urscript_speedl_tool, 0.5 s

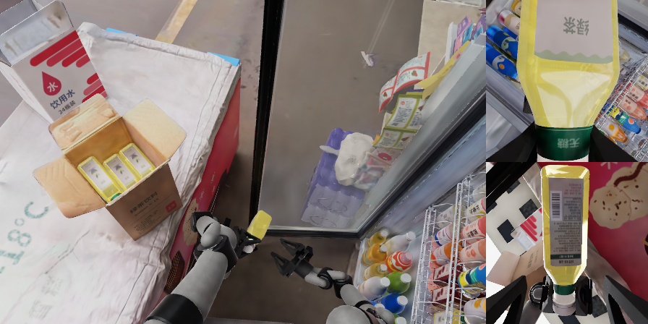R 141 1251 344, -76 2 65, -38 80 -47, 67. L 61 1210 345, 91 41 7, 32 -79 53, 33. Camera 1178, 1 87 48, 100 -1 0

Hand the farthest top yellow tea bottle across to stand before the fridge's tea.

speedl(in_tool([0.000, 0.000, 0.002, 0.00, 0.00, 0.00]), a=5) # right
rq_move(61) # right
speedl(in_tool([-0.005, -0.013, 0.024, -0.13, -0.02, 0.00]), a=5) # left
rq_move(255) # left
